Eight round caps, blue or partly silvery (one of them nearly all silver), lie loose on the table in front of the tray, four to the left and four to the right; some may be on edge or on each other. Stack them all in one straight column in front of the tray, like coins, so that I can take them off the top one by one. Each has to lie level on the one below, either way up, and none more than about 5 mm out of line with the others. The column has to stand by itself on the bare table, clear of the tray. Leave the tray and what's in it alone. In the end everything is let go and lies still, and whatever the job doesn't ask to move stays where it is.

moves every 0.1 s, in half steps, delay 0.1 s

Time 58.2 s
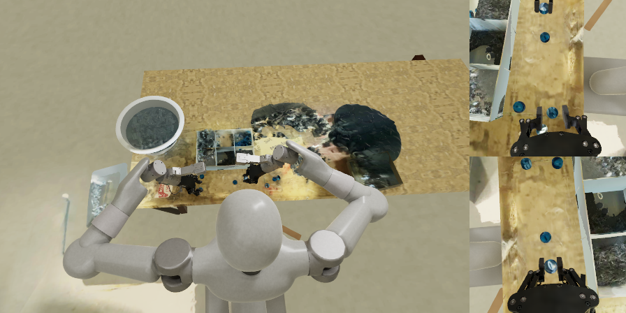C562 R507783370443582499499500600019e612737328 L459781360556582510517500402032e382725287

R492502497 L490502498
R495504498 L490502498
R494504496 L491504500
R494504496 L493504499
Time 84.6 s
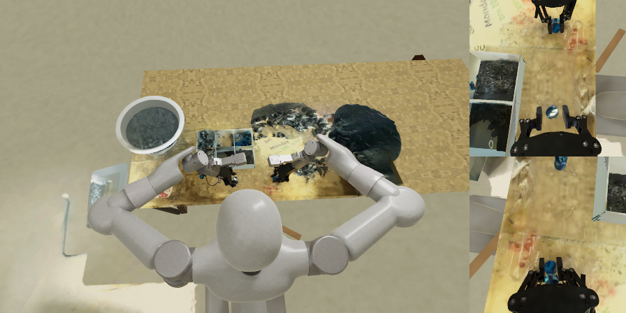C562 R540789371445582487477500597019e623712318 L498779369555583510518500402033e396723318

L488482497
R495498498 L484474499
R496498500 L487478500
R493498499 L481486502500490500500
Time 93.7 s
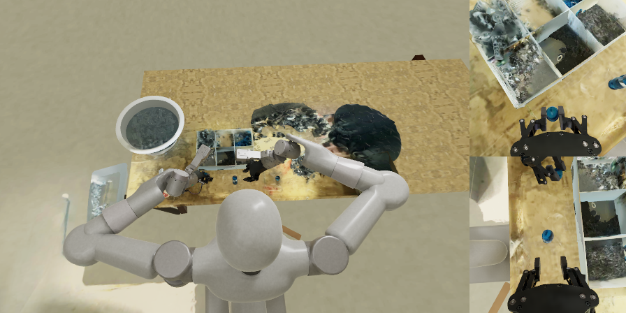C562 R508773369444583498496500600032e614709329 L465781375528583548586500449019e384720295

R523502502 L512486501502512499490
R527504501 L515488500502514499490
R531504501 L517488499502516499490
R531504501 L517486499502516499490
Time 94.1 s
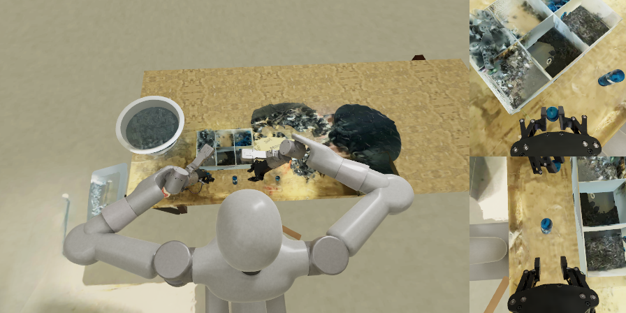C562 R513774370444583498496500600032e616709327 L468779374534583545581500441019e384720296

R523504502 L511488499500512500490
R523504502 L513490499501512502490
R528504503 L515488500503516501490
R530504503 L519488498502518499490
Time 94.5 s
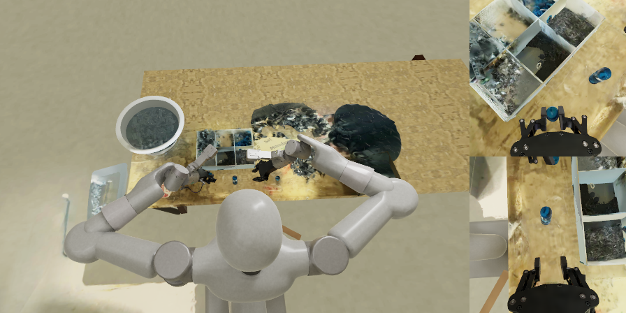C562 R518775370444583498496500600032e619709324 L471777373538583541574500433019e384719297

R530504503 L517488499502516499490
R524504504 L513490499500512500490
R524504504e511512486 L513490499500512500490
R528504503e513514485 L517490499502516499490
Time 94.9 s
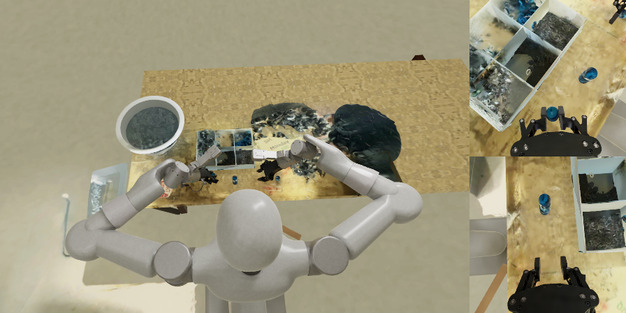C562 R524776371444583498496499600032e622710320 L474776372543583536565499424019e385719299

R529508502 L519490498502516499490
R530508503 L517490499500516500490e506480513
R523506502 L513494499500512500490e505478511
R523506502 L512492501503512501490
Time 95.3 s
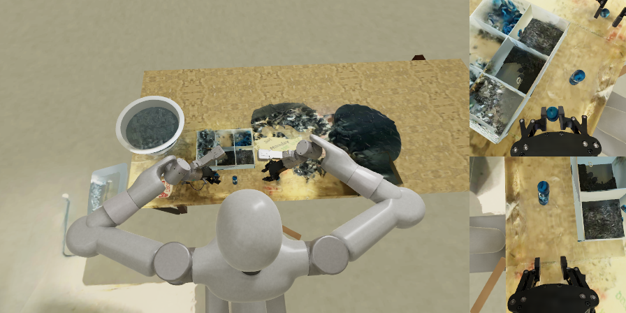C562 R529777371444583498496499600032e624712317 L478774371547583531557499418019e386717301

R528506503 L516492497503516501490
R532508503 L520492495502518499490
R530508503 L520492495500516500490
R523506502 L514494498500512500490
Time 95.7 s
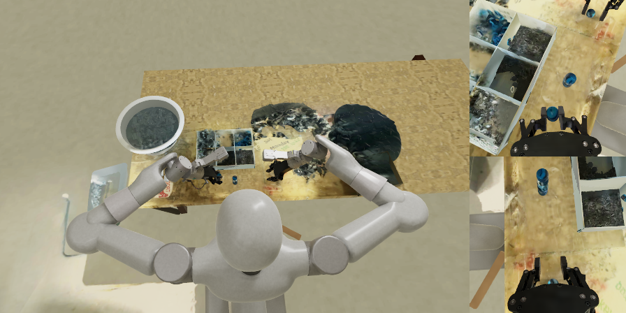C562 R534778371444583498496500600032e626712314 L481773370550583526547500412019e387715303

R523504502 L513494499500512500490
R525506502 L514496498500512500490
R524506504 L514494498502512499490e508480512
R521506503 L514496498502512499490e507480510
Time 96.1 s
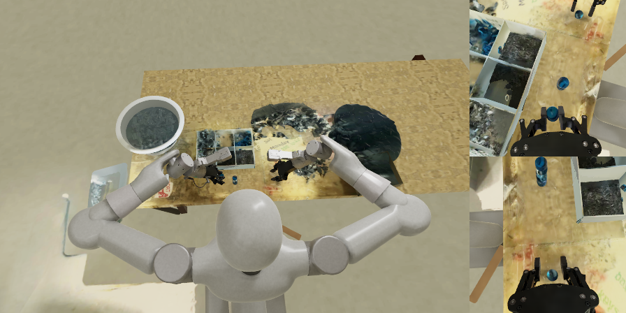C562 R539779372444583498496500600032e627713312 L485772369553582521538499407019e389713306

R521504501 L509496500501512502490
R518504500 L511496499501510502490
R514504502 L509496500502506499490
R513504500 L508498498502506499490
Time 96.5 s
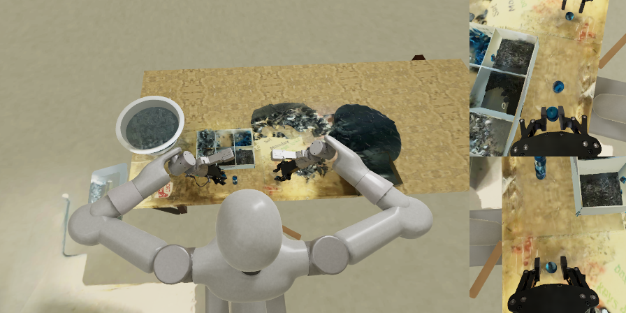C562 R542780372443582498496499600032e628713310 L487772369554583518532500405019e390711308

R513504500 L506498499500508500490
R513504500 L508498498500508500490
R512504501 L507498501500506500490
R512504501 L506498499500506500490
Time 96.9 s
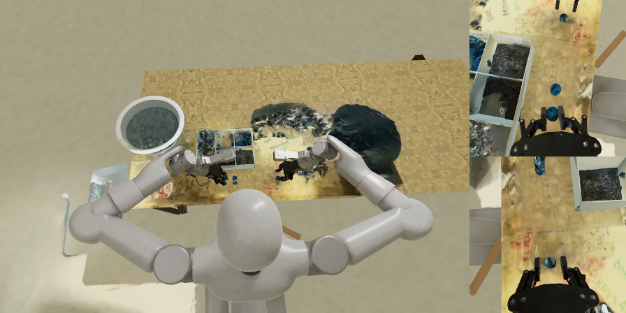C562 R544780372443582498496499600032e629713309 L488772368554583515527499404019e390711309

R509504500 L506498499
R509504500 L504498500502504499490
R508504498 L504498500
R509504500 L504500500501504502490
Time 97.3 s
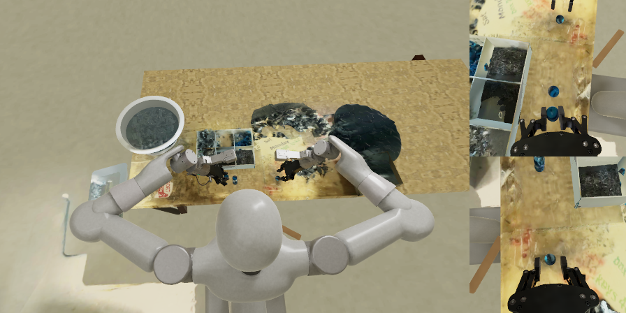C562 R546781373444582498496499600032e629713309 L489772368555582513524499403019e391710311

R506504499 L504500500
R506504499 L504498500500504500490
R506504499 L504498498
R509502500 L504498500502504499490
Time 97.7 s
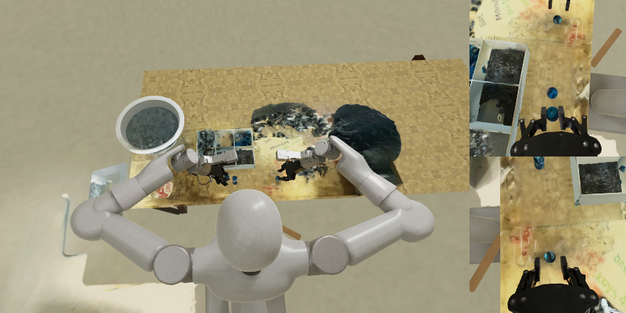C562 R547781373443582498496499600032e629713308 L489772368555583512522499402019e392710311

R509502500 L504500500
R507504501 L504500500500504500490
R506504499
R506504499 L503498501500504500490
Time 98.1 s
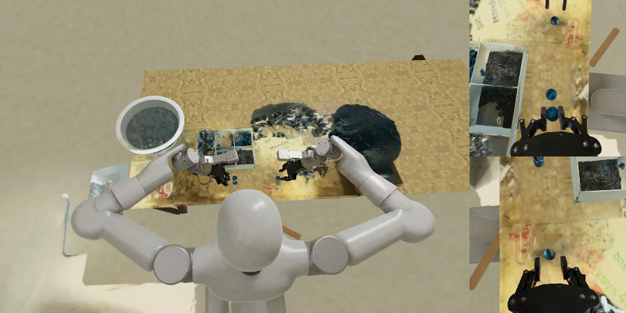C562 R548781373444582498496499600032e629713308 L490772368555583511520499402019e392710312

R506502499 L504498500
R506502499
R504502500
hold
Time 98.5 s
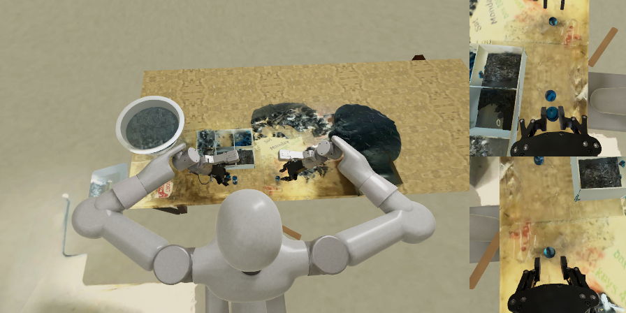C562 R549781373443582498496499600032e629714307 L491772367556583510518499402019e393710313

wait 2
R493512499 L512500501
R486520498 L521500503
R483520497 L523502502
R482520495 L524506504
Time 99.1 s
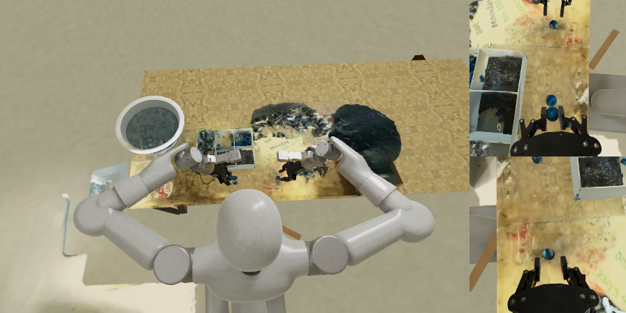C562 R547784373444583499497499600032e629714308 L494771368556583510518500402019e394710315

R482522495 L526510503
R484520494 L519512502
R488516497 L512514501
R490512498 L504512500
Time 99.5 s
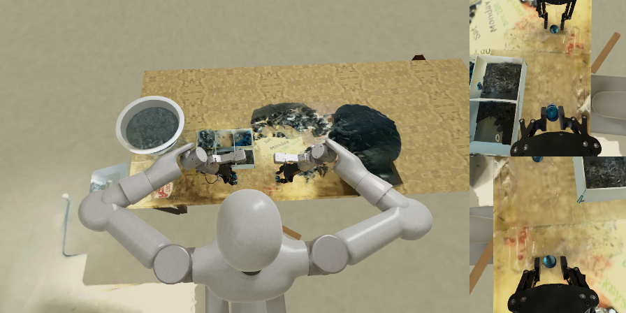C562 R545788373444583499497499600032e628715310 L498773369555583510518500402019e396710318

R493508499 L504508498
R496504500498500501478 L501506497500502500515
R497500499500500500478 L499504498500502500515
R499500498500500500485 L499504498500500500512
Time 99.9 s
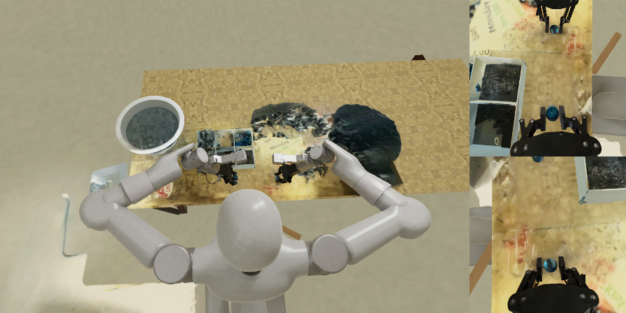C562 R544789373444583498496500600022e628715311 L498774369556582510518500402026e397711319

R500500500500500500492
R500500500500500500492
R500500500500500500492
hold
R498486501 L489484496
R498472501 L478466495
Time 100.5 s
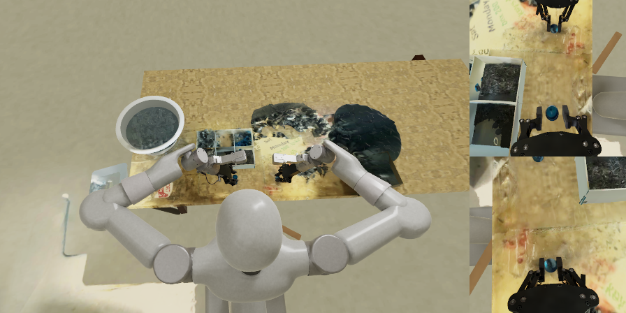C562 R544788372444583498497500600019e628715311 L497774368556583509518499402033e396710318

R489466501 L477470502
R482472500 L481488502
R478476499 L482496500
R476476500 L481498498
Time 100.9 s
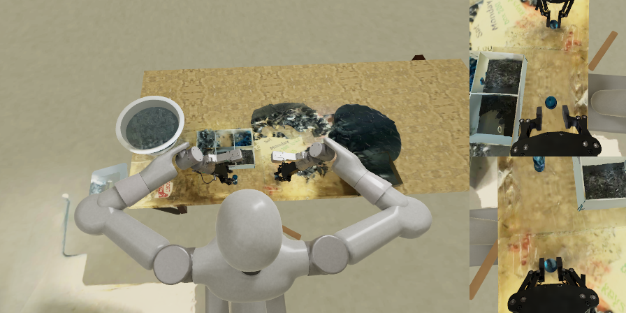C562 R542784372444583498497501600019e628714311 L494770368556582510518500402033e394709315

R482480500 L487498500
R479482499 L488498499
R476482500 L486500498
R473480499 L481500498
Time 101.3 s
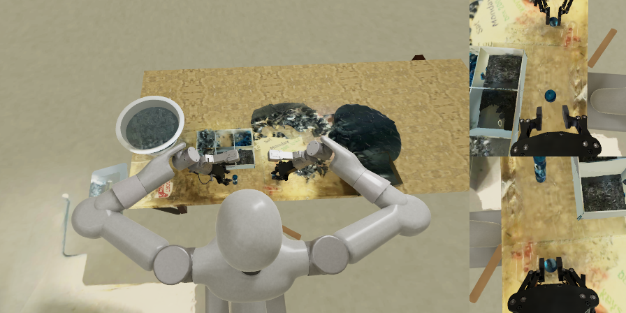C562 R538780372444583498497501600019e627713313 L490770367556582510518500402033e392709312

R473482499 L481500498
R478486499 L487500500
R477486498 L487500500
R475486498 L486502498
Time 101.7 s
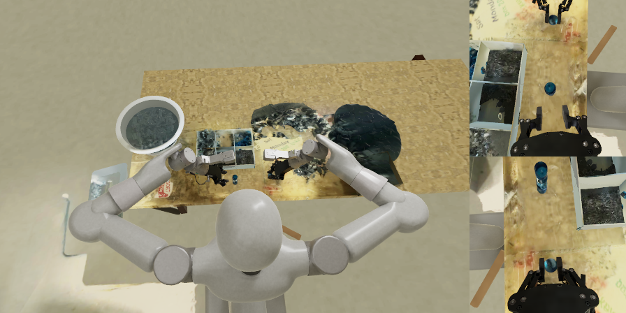C562 R533778371444583498497501600019e625712315 L487771367556582510518500402033e390709309

R471484498 L483502497
R471484498 L483502497
R477488498 L487500500
R477488498 L487500500
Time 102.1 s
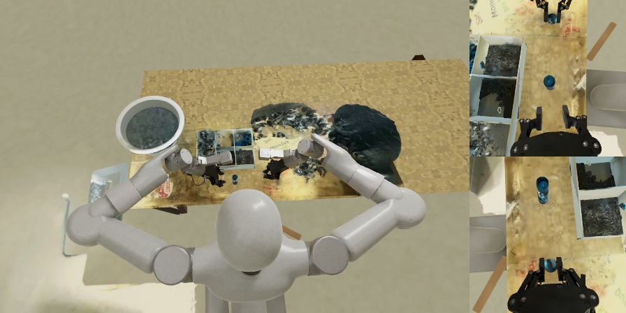C562 R529775371444583498497500600019e624711317 L484771366556582510518500402033e389710307

R473488499 L484502499
R471486498 L481502498
R470486497 L483502497
R477490498e491508513 L488500499
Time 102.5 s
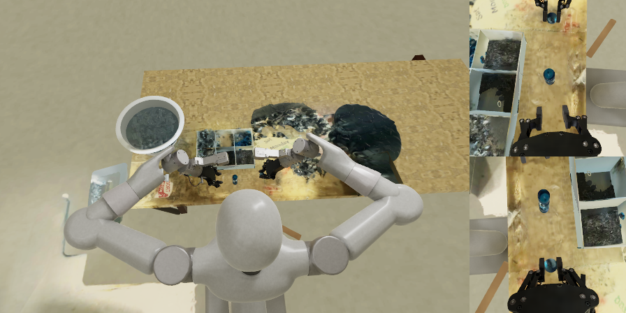C562 R524774371444583498497500600019e622711320 L481772366556582510518500402033e388710305

R477490498e491510513 L487502500
R473494495 L484502499
R469492495 L481502498
R469492495 L483502497
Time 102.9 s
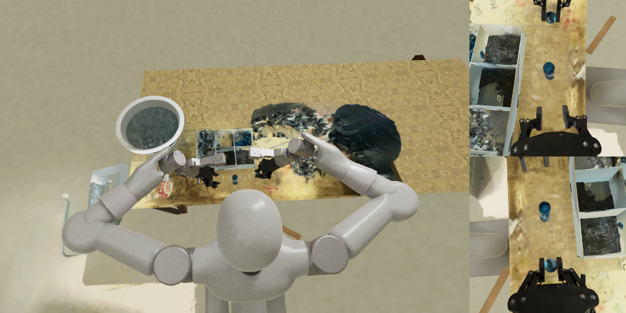C562 R518772370444583498497500600019e620711323 L478772365556582510518500402033e387711302

R476492496 L488502499e496512491
R477494498 L488500499e497512493
R477494498 L488502497
R477494498 L487502500
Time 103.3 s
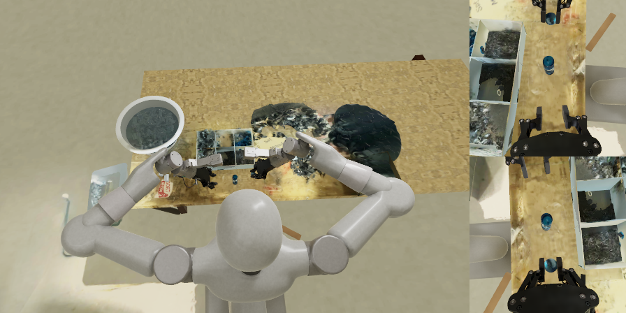C562 R514771370444583498497500600019e618711326 L475773365556583510518500402033e386712300

R479496497 L488502499
R479496499 L488504499
R482496500 L488504499
R487496500 L491502500
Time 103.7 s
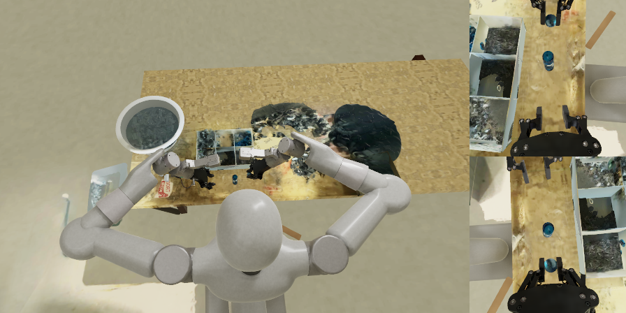C562 R510770369444583498496500600019e615711328 L473773364556582510518500402033e385712298

R487496500 L493502499
R487498500 L493502499
R487498500 L493500499
R488498499 L494500501
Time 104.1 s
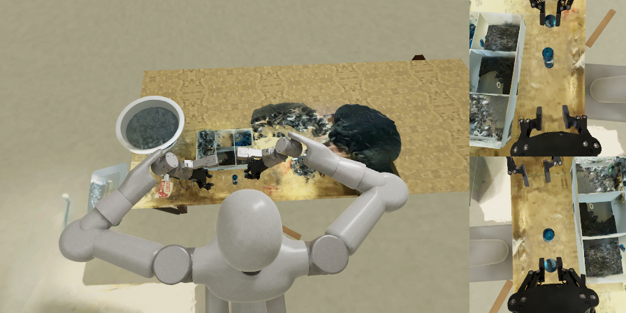C562 R508769369444583498496500600019e614711330 L472773364556582510518500402033e385713297

R489498501 L494500501
R491498500 L494500501
R491498500 L494500501
R493498499 L495500503
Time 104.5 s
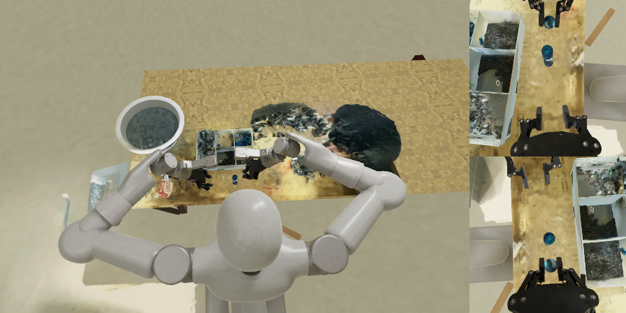C562 R506769369444583498496500600019e613711330 L471774364556582510518500402033e384713296

R494500501 L496500502
R494500501 L495500503
R494498501 L495498503
R493498499 L495498503
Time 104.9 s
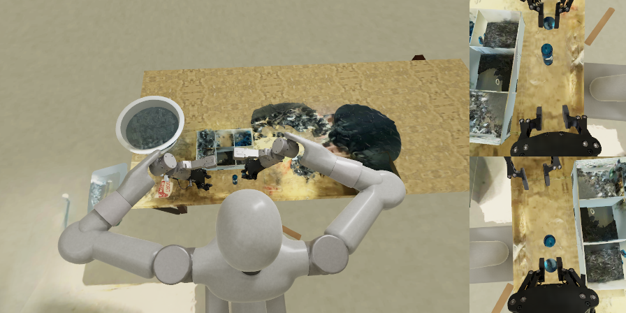C562 R505769369444583498496500600019e612711331 L470774363556582510518500402033e384713296

R494498501 L495500503
R493498499 L495500503
R492498502 L495500503
R494498501 L495500503
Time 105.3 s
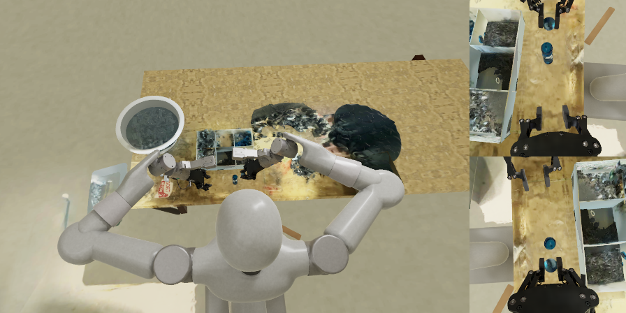C562 R504769368444583498496500600019e611711332 L470774363556582510518500402033e384713295

R494498501 L495500503
R494498501 L495500503
R494500501 L495498503
L497498504
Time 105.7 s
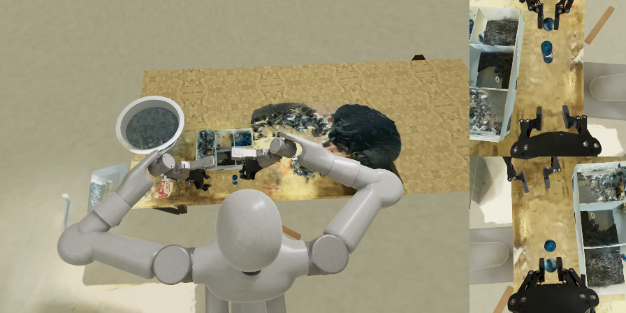C562 R503769368444583498496500600019e611711332 L469774363556582510518500402033e384713295

L497498504
hold
hold
hold
hold
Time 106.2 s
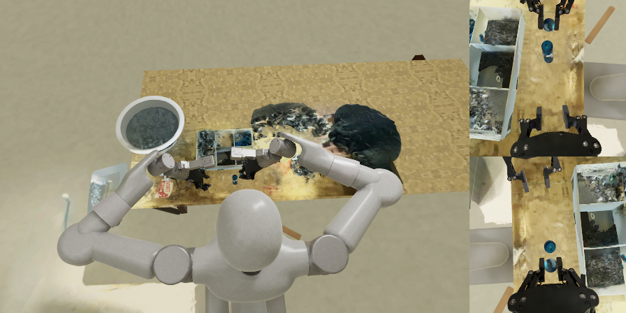C562 R502769369444583498496500600019e610711333 L469774364556582510518500402033e384713295

hold
R488500499
R477500498
R477500498
R477504498
R475508498
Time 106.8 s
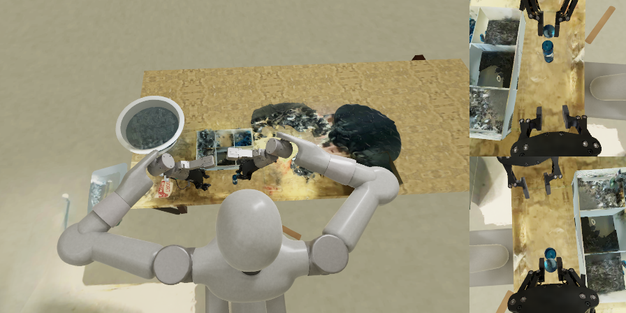C562 R498769369444583498497500600019e608712335 L469774364556582510518500402033e384713295

R479512497
R486514498
R495512498
R499508498
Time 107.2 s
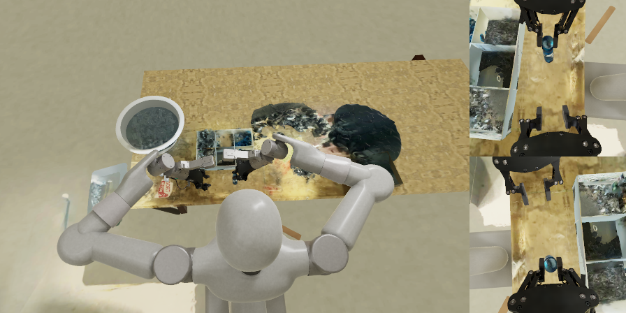C562 R495771368444583498497500600019e606713337 L469774364556582510518500402033e384713295

R500504500500500500515
R500504500500500500515
R500502500500500500512
hold
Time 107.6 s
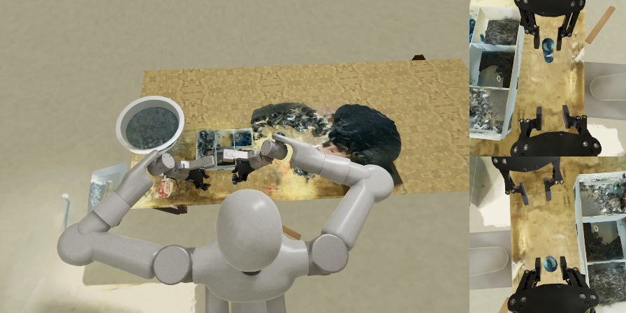C562 R495772368443582498497500600031e606713337 L469774364556582510518500402033e384713295

hold
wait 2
R512484501
R522468501
R532454503
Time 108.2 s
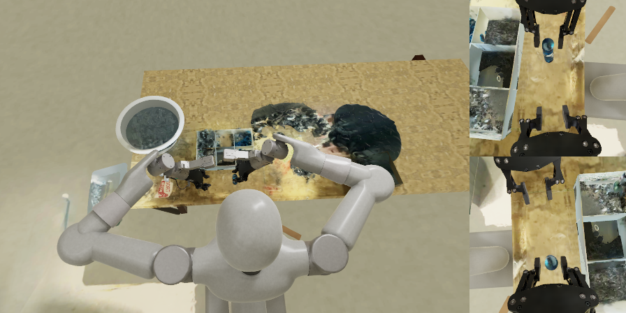C562 R496770368444582497496501600033e606712336 L469774364556582510518500402033e384713295

R533450504
R533448504
R533448504
R520468504
